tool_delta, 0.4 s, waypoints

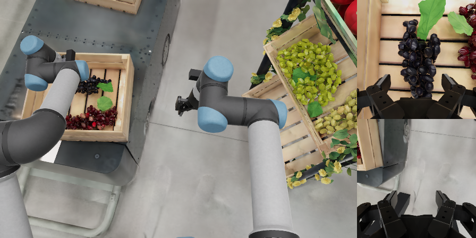R 45 965 388, -22 97 -6, 97 22 -6, 65. L -461 1194 654, 27 96 5, 2 5 -100, 85. Camera 1788, 0 93 36, 100 0 0

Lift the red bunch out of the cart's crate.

R500500500500500500501 L503495485502500500501
